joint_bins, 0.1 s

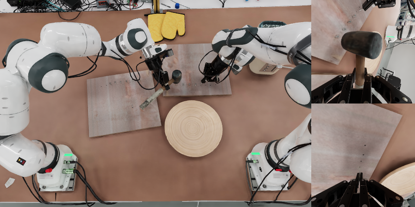R joints 58 18 -34 -134 58 131 55, 401 -244 64, -24 44 -87, -95 -27 13, 6. L joints -30 43 -16 -90 -41 108 30, 337 -33 123, -68 -42 -60, -44 -42 79, 26. Camera -97 -4 1034, 36 3 -93, -1 -100 -3

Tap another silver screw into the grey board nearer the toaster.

128 128 128 128 128 128 128 1 128 128 128 128 128 128 128 1
